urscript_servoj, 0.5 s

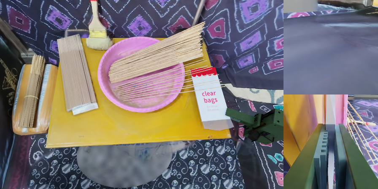R joints 110 -31 -130 -79 -16 -56 -22, 419 -377 273, 43 90 -4, 2 3 100, 5. L joints 111 -114 -68 -136 -134 -38 34, 453 382 598, 78 4 -62, -62 -2 -78, 86. Camera 267 -98 782, 41 -3 -91, -5 -100 2
servoj([1.9279, -0.5335, -2.2622, -1.3865, -0.2755, -0.9711, -0.3755]) # right
rq_move(240) # right
servoj([1.9403, -1.9836, -1.1861, -2.3819, -2.3376, -0.6554, 0.5922]) # left
rq_move(1) # left

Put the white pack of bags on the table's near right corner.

servoj([1.8250, -0.5057, -2.2256, -1.4617, -0.2272, -0.9284, -0.4442]) # right
rq_move(255) # right
